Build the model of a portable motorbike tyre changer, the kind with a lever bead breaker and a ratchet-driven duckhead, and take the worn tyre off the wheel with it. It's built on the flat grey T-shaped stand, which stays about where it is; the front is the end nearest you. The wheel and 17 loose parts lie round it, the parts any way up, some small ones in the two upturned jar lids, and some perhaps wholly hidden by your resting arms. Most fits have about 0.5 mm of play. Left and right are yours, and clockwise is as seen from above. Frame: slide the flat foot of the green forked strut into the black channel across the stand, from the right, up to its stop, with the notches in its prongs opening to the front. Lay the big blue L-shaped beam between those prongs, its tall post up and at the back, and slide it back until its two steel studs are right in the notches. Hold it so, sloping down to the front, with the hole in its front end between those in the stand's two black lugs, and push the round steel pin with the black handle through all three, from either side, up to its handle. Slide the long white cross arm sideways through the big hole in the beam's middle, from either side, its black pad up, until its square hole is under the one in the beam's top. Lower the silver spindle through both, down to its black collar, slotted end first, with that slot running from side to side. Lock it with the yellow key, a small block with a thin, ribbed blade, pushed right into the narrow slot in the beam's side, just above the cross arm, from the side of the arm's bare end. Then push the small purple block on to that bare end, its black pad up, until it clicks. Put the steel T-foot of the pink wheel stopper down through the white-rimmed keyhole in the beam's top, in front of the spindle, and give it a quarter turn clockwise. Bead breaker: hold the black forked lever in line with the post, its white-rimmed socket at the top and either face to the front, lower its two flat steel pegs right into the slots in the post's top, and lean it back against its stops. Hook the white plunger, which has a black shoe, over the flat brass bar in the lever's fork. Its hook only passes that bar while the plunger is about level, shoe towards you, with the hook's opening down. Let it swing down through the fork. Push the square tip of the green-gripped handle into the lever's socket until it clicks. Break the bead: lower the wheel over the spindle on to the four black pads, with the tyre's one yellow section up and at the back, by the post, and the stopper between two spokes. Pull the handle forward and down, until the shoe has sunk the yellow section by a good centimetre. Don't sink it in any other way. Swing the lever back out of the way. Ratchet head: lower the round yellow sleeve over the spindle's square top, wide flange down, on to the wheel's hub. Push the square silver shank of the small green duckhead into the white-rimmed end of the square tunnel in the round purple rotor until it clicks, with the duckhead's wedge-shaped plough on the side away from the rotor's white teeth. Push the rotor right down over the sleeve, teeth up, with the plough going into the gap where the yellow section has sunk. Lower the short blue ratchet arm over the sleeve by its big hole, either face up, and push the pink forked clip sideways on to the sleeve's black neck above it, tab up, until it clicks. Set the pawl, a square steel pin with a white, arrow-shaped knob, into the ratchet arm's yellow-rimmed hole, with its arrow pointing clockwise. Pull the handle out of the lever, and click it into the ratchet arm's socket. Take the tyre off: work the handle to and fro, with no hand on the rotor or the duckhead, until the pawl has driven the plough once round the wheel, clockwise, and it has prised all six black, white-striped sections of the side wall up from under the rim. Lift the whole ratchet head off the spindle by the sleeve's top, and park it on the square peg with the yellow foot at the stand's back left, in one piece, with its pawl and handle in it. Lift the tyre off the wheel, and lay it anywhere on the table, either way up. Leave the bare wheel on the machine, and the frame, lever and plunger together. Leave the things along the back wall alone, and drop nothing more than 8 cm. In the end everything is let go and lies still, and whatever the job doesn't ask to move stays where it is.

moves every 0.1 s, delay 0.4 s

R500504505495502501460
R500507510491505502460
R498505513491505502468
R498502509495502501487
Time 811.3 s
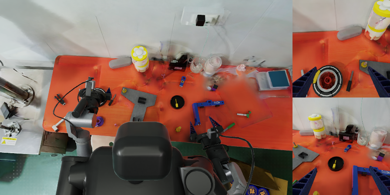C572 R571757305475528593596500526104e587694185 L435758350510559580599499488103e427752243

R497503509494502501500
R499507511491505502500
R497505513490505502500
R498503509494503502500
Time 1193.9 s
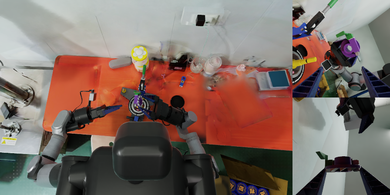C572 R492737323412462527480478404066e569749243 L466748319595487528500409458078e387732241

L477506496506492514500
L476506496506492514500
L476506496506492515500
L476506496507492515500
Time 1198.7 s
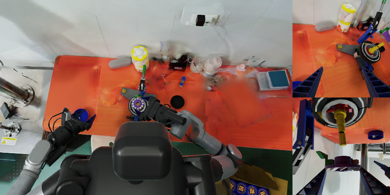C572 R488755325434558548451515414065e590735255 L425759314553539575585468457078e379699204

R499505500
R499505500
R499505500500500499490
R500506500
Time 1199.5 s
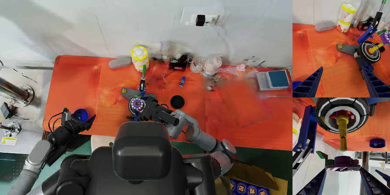C572 R487758326441565549452520415065e586737259 L425759314553539575585468457078e379699204

R500502499
hold
hold
R499504500499502500490
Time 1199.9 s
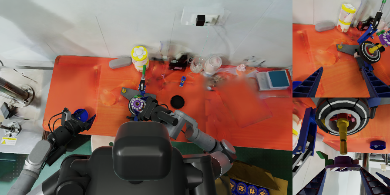C572 R487760326442565549452521415065e585738259 L425759314553539575585468457078e379699204

R499508501499503501490
R500511500
R501512501
R501510501
R501509501
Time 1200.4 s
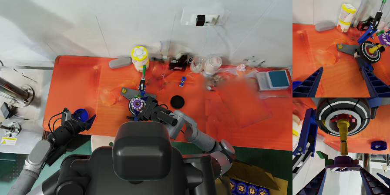C572 R487761327443565550450521416065e585738258 L425759314553539575585468457078e379699204

R501508501
R501508500
R500507500
R500506500
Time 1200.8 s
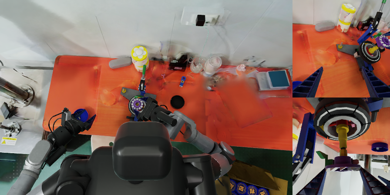C572 R487765327443565550449520416065e584739256 L425759314553539575585468457078e379699204

R500506500
R501506500
R500505500
R500504500
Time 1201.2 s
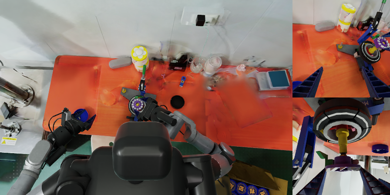C572 R488767328443565550449520416065e585739256 L425759314553539575585468457078e379699204

R500505500
R500506500
R500506500
R500506500
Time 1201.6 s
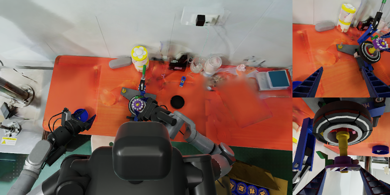C572 R488769328443565550449520416065e584739255 L425759314553539575585468457079e379699204

R501506500
R501506500
R500504500
R500502499
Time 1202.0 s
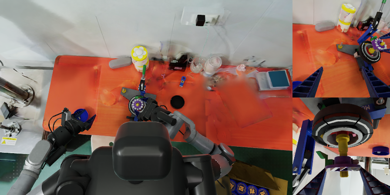C572 R488771329443565550449520416065e584740255 L425759314553539575585468457079e379699204

hold
hold
hold
R500502499
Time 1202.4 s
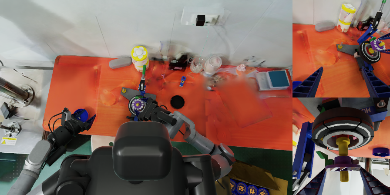C572 R488772329443565550449520416065e584740254 L425759314553539575585468457079e379699204

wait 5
R500502500
R500502500
R500503500
R500502501
R500503500
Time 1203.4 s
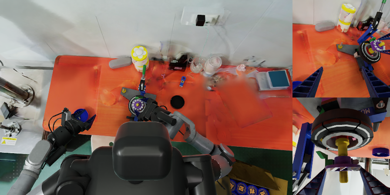C572 R488773329443565550449520416065e584740254 L425759314553539575585468457079e379699204

R500503501
R500504501
R500505501
R500504500
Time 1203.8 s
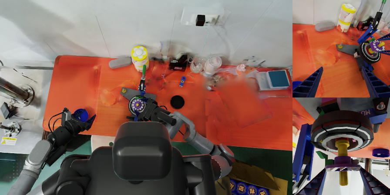C572 R488774329443565550449520416065e584740254 L425759314553539575585468457079e379699204

R501505500
R501505501
R501506501
R501506501
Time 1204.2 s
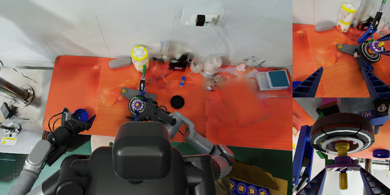C572 R488775329443565550449520416065e584740253 L425759314553539575585468457079e379699204

R501506501
R501506500
R501506500
R501505501
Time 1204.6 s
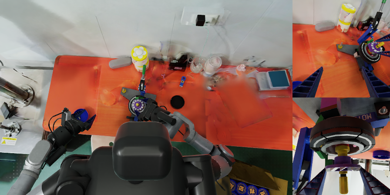C572 R488777330443565550449520416065e584740253 L425759314553539575585468457079e379699204

R501505501
R500504500
R500504500
R500504500
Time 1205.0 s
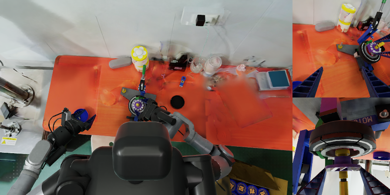C572 R488778330443565550449520416065e584740253 L425759314553539575585468457079e379699204

R501503500
R501503500
R500500500
hold
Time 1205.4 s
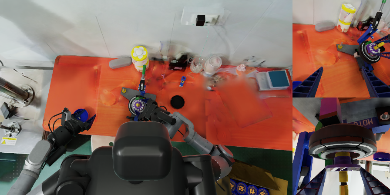C572 R488780330443565550449520416065e584740253 L425759314553539575585468457079e379699204

hold
hold
hold
hold
